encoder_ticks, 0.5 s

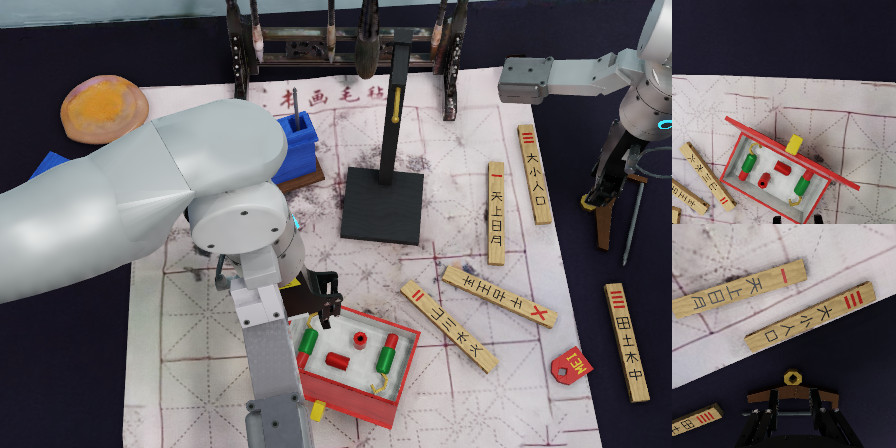R joints 87 28 -112 -50 32 41 62, 540 -267 47, -1 0 -100, 92 -40 -1, 28. L joints -105 27 120 -95 -7 -21 -59, 381 69 108, -7 -14 -99, -13 98 -13, 31. Camera 164 52 808, 41 -3 -91, -6 -100 0
3043,2372,770,1474,2418,2511,2754,28,850,2360,3416,972,1967,1813,1380,31

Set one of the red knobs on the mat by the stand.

3043,2372,770,1474,2418,2511,2754,29,843,2326,3447,850,2196,1865,1444,31
